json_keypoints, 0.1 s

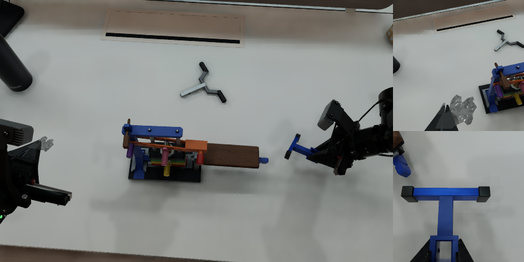R 434 -247 60, 4 67 -74, 80 -47 -38, 21. L 326 238 303, 85 -10 -52, -17 -98 -9, 0. Camera 149 0 765, 42 2 -91, 5 -100 0
{"right": {"points": [429.9, -326.6, 149.3, 417.9, -237.0, 67.8, 450.7, -256.1, 52.3]}, "left": {"points": [223.9, 250.2, 365.2, 324.1, 228.5, 302.1, 327.5, 248.1, 304.0]}}

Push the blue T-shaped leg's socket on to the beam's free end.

{"right": {"points": [428.4, -317.4, 162.5, 428.4, -228.1, 81.7, 438.5, -240.9, 70.1]}, "left": {"points": [257.7, 191.4, 360.5, 364.4, 176.3, 306.8, 366.6, 196.0, 309.3]}}
